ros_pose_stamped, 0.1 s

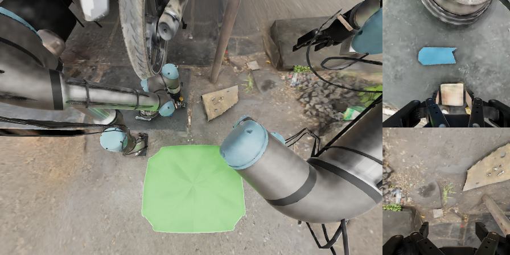R 373 -468 413, 48 0 -88, -3 100 -2, 88. L 322 126 28, 0 0 -100, 94 34 1, 57. Camera -110 6 744, 32 1 -95, 3 -100 -1
right_pose: {position: {x: 0.3727, y: -0.4676, z: 0.4130}, orientation: {x: -0.016, y: 0.968, z: -0.006, w: 0.249}}
right_gripper: {position: 0.0876}
left_pose: {position: {x: 0.3224, y: 0.1257, z: 0.0285}, orientation: {x: 0.574, y: 0.819, z: 0.002, w: 0.001}}
left_gripper: {position: 0.0565}

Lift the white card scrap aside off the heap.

left_pose: {position: {x: 0.3224, y: 0.1256, z: 0.0153}, orientation: {x: 0.574, y: 0.819, z: 0.000, w: -0.002}}
left_gripper: {position: 0.0171}
